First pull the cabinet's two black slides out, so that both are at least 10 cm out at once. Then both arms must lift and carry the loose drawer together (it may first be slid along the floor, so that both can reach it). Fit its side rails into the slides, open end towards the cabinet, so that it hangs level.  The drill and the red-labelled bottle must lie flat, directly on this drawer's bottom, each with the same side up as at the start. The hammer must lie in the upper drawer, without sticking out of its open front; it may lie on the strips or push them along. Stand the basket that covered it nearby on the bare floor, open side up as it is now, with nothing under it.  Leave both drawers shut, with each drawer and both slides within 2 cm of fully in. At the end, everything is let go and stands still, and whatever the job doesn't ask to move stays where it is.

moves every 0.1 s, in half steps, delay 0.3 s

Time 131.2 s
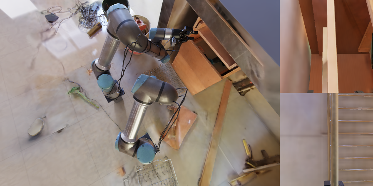C575 R533813344508600504586491549008 L600676404600499496501600501051

R498480499500500500528 L575502495
R495460497500500500512 L567502496
R497418491 L550502497
R498384482500502500500 L533502498
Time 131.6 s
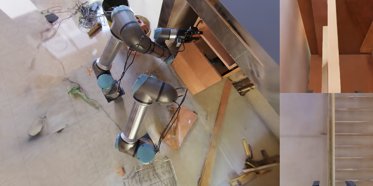C575 R533813344508600505586491549040 L609676403600499496501600501051

R523384448501510503500 L520502499
R548394417502518504500 L511502498
R578420379504528505500 L506502499499500502460
R598442352506534506500 L503502499499500502460
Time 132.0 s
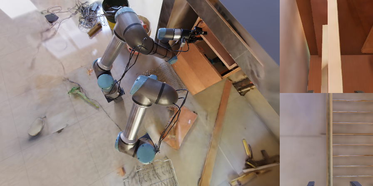C575 R533805344508600505586490549046 L616676403600499496501600501051

R614458335507536507500 L501502498500500500460
R622468327507538507500
R625478322507540507500 L498500499500500500461
R628486321507540507500 L497498501500500500477
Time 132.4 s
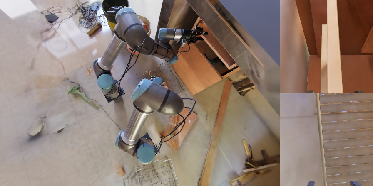C575 R542794331507600505591491540046 L617676403600500496500600500045

R628496321508540506506 L497498501500500500482
R628504321508540506506 L497498501500500500482
R630514322508540506514 L497500501500500500482
R630522322509540508514
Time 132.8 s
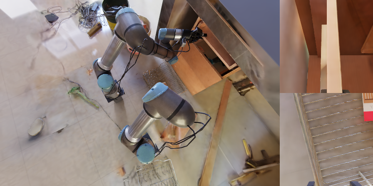C575 R557792310505600507597493525046 L617676403600500496500600500019

R629532324509540508518
R629540324509540508516
R622542334507540507517
R617542342507538507514
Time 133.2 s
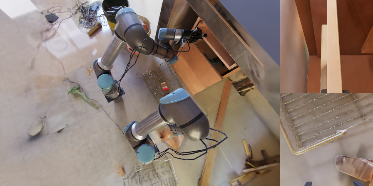C575 R574793289504599510600495508055 L617676403600500496500600500019

R593536370506530506511
R574528396505524503509
R551518431503516502500
R530512458502510501500
